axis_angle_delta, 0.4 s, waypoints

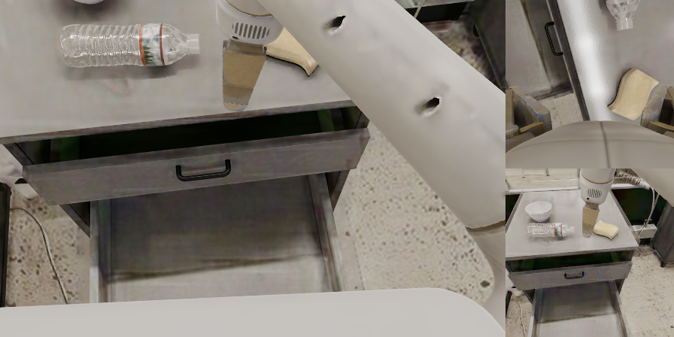R 551 -37 158, 26 13 -96, 96 -17 24, 140. Camera 151 -30 665, 43 -2 -90, -5 -100 0

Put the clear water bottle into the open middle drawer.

position: 7.6 11.8 -2.1; rotation: -0.36 -0.12 0.92 6.1; gripper: 12.4
